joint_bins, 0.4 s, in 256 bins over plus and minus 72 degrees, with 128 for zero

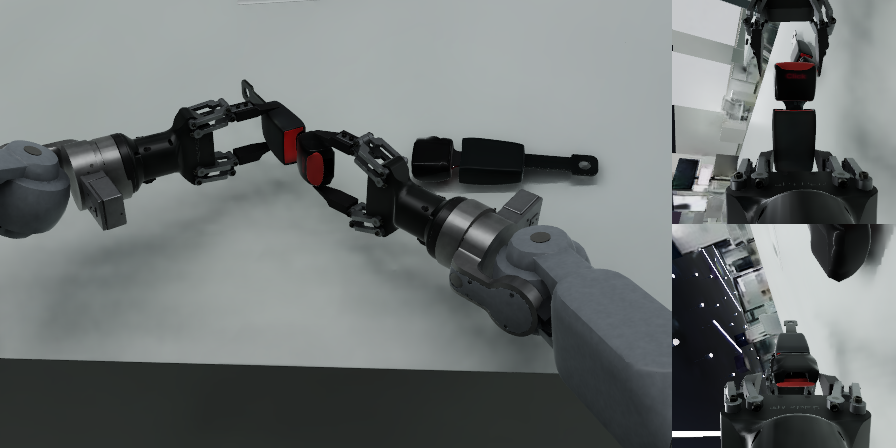R joints -37 61 -30 64 145 -31 -14, 590 8 92, 56 83 -7, -34 15 -93, 68. L joints 1 -54 90 -55 4 -28 -27, 658 80 72, 52 -80 -31, -35 14 -93, 48. Camera -4 -204 862, 54 20 -82, 10 -98 -17

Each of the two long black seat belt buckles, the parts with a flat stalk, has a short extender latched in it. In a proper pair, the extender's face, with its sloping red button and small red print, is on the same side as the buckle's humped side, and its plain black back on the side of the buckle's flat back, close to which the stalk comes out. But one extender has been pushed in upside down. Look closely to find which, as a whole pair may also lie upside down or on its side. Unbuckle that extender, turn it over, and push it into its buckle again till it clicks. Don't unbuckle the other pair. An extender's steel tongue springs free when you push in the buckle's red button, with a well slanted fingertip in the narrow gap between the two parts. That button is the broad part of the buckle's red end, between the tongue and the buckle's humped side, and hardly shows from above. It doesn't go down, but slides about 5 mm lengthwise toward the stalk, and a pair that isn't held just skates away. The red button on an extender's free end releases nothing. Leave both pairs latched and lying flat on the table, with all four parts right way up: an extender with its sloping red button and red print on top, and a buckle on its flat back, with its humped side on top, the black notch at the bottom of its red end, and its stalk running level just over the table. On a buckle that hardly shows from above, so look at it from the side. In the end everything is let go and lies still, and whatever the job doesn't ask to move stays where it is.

125 117 127 138 132 129 128 187 119 133 131 121 124 128 148 13
